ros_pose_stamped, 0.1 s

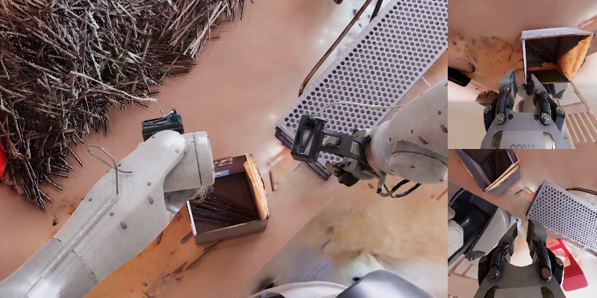R 305 -240 202, 30 27 -92, 67 -74 0, 18. L 385 1 155, 0 0 -100, -32 -95 0, 27. Camera 149 62 1383, 22 -13 -97, -50 -86 0
right_pose: {position: {x: 0.3046, y: -0.2396, z: 0.2019}, orientation: {x: -0.914, y: -0.351, z: -0.191, w: 0.074}}
right_gripper: {position: 0.0177}
left_pose: {position: {x: 0.3849, y: 0.0010, z: 0.1545}, orientation: {x: 0.987, y: -0.163, z: 0.001, w: 0.002}}
left_gripper: {position: 0.0269}

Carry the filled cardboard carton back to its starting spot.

right_pose: {position: {x: 0.3046, y: -0.2396, z: 0.2018}, orientation: {x: -0.914, y: -0.352, z: -0.190, w: 0.073}}
right_gripper: {position: 0.0184}
left_pose: {position: {x: 0.3843, y: 0.0014, z: 0.1512}, orientation: {x: 0.986, y: -0.164, z: 0.002, w: 0.001}}
left_gripper: {position: 0.0278}
